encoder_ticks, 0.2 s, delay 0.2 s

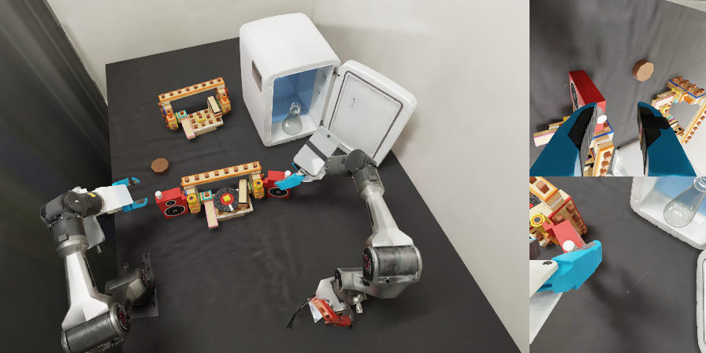R joints -17 76 -58 42 55 69, 336 -149 145, 42 51 -75, 77 -64 0, 85. L joints 97 52 -52 -20 67 52, 261 311 190, 55 -10 -83, 79 38 48, 45. Camera -191 -45 1030, 51 -3 -86, -3 -100 1
1853,2913,1382,2520,2673,2836,85,3156,2643,1454,1826,2813,2638,45

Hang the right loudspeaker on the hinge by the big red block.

1853,2915,1382,2521,2670,2836,44,3156,2643,1454,1826,2813,2638,46
